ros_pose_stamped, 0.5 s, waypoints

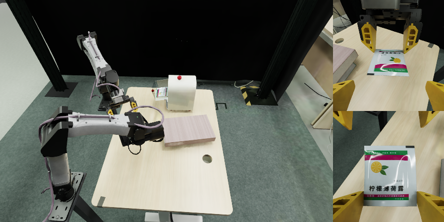R 254 -67 143, -33 61 -72, 88 48 1, 68. L 202 19 172, 47 -77 -44, -86 -52 -1, 93. Camera 444 -575 836, -5 69 -72, 100 6 0
right_pose: {position: {x: 0.2539, y: -0.0667, z: 0.1432}, orientation: {x: -0.470, y: -0.801, z: -0.194, w: 0.318}}
right_gripper: {position: 0.0675}
left_pose: {position: {x: 0.2016, y: 0.0186, z: 0.1720}, orientation: {x: 0.737, y: -0.419, z: 0.463, w: 0.258}}
left_gripper: {position: 0.0931}

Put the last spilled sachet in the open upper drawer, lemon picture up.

right_pose: {position: {x: 0.2462, y: -0.0651, z: 0.1410}, orientation: {x: -0.465, y: -0.800, z: -0.188, w: 0.330}}
right_gripper: {position: 0.0645}
left_pose: {position: {x: 0.1976, y: 0.0176, z: 0.1670}, orientation: {x: 0.735, y: -0.428, z: 0.456, w: 0.263}}
left_gripper: {position: 0.0940}
